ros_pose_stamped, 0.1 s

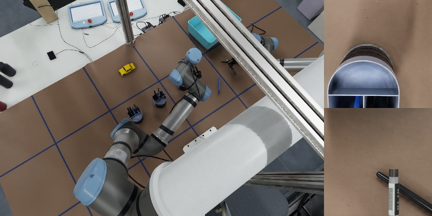R 395 -482 55, 8 7 -99, -13 -99 -8, 9. L 493 -108 172, 21 2 -98, 3 100 2, 16. Camera 61 329 1361, 25 -17 -95, -56 -83 0
right_pose: {position: {x: 0.3949, y: -0.4818, z: 0.0554}, orientation: {x: -0.996, y: 0.068, z: -0.036, w: 0.038}}
right_gripper: {position: 0.0095}
left_pose: {position: {x: 0.4930, y: -0.1085, z: 0.1718}, orientation: {x: 0.017, y: 0.994, z: 0.010, w: 0.107}}
left_gripper: {position: 0.0158}

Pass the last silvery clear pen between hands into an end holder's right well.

right_pose: {position: {x: 0.3928, y: -0.4619, z: 0.0944}, orientation: {x: -0.991, y: -0.067, z: -0.086, w: 0.083}}
right_gripper: {position: 0.0000}
left_pose: {position: {x: 0.4879, y: -0.1171, z: 0.2024}, orientation: {x: 0.008, y: 0.993, z: -0.031, w: 0.115}}
left_gripper: {position: 0.0354}
